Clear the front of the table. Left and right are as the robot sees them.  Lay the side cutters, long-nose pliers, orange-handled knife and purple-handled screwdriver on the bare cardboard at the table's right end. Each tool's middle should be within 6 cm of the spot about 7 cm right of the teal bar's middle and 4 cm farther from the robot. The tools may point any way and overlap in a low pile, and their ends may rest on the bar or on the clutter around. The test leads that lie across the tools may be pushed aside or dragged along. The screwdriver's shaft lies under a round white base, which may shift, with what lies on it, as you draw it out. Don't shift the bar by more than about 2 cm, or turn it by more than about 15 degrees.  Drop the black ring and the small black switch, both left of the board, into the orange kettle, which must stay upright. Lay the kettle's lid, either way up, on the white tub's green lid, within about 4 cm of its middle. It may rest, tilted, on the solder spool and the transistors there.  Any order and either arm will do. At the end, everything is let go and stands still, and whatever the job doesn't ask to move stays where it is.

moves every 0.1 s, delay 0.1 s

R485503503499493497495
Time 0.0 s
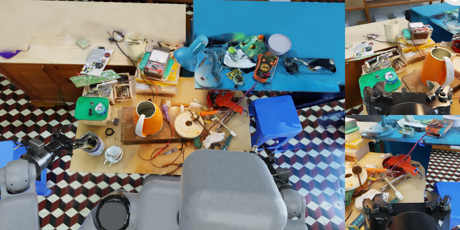C568 R596767316485555582598499519088e594717167 L406736329536559572590500456088e400696187

R471506505498485493495
R457508508497478491490
R452509509496476490492e560490531
R449509509496475490488e565490541
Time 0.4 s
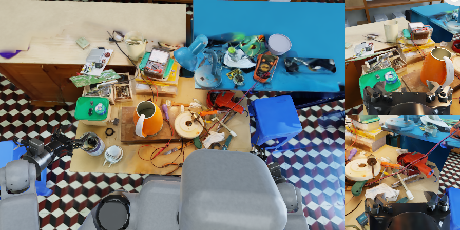C568 R581771318471562573589489545079e609715175 L406736329536559572590500456088e400696187

R449509509496475490492
R450510509497475490488
R450509509497475489492
R452511508496475489488e558482591
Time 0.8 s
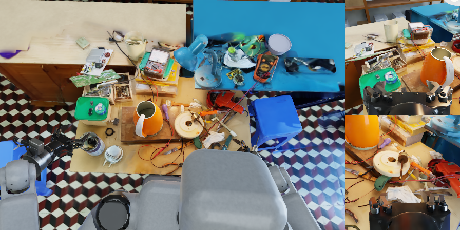C568 R561775321457571557565480573066e631713199 L406736329536559572590500456088e400696187

R453509510497475489492e545486598
R456511510496475488488
R452511510496474489492e506520590
R448513513497473488488e504502606
